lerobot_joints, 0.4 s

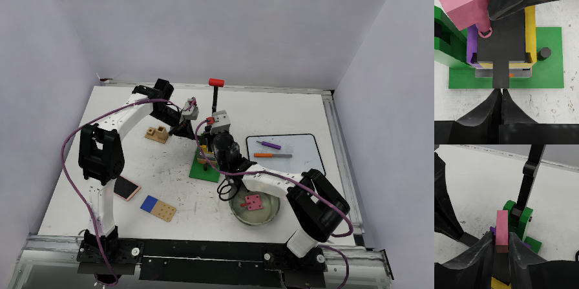R joints 45 94 50 34 28 4, 383 -19 186, 94 31 -15, 31 -95 0, 12. L joints -18 124 108 -64 54 76, 395 54 131, -14 -81 -57, -99 16 0, 0. Camera -152 -48 935, 54 1 -84, 3 -100 1
{"right_j1.pos": 45.1, "right_j2.pos": 93.7, "right_j3.pos": 50.1, "right_j4.pos": 33.7, "right_j5.pos": 27.6, "right_j6.pos": 4.4, "right_grip.pos": 13, "left_j1.pos": -18.0, "left_j2.pos": 124.2, "left_j3.pos": 108.2, "left_j4.pos": -63.8, "left_j5.pos": 54.3, "left_j6.pos": 76.0, "left_grip.pos": 0}

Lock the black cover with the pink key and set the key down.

{"right_j1.pos": 51.6, "right_j2.pos": 100.3, "right_j3.pos": 58.8, "right_j4.pos": 27.7, "right_j5.pos": 50.0, "right_j6.pos": 10.4, "right_grip.pos": 10, "left_j1.pos": -12.5, "left_j2.pos": 124.1, "left_j3.pos": 111.3, "left_j4.pos": -71.7, "left_j5.pos": 59.4, "left_j6.pos": 81.8, "left_grip.pos": 33}
